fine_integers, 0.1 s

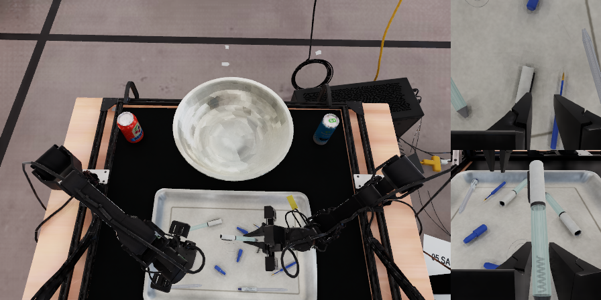R -149 -48 68, 2 94 -35, 100 -1 3, 13. L -211 140 72, -6 -31 -95, -97 25 -2, 16. Camera -307 12 1024, 43 1 -90, 2 -100 0
-14873,-4809,6775,-14671,-14880,-10476,1345,-21080,13981,7189,17620,-22801,3123,1616

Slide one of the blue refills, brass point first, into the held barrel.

-14845,-4784,6781,-14673,-14886,-10487,0,-21430,16937,5651,16472,-22652,3568,1756
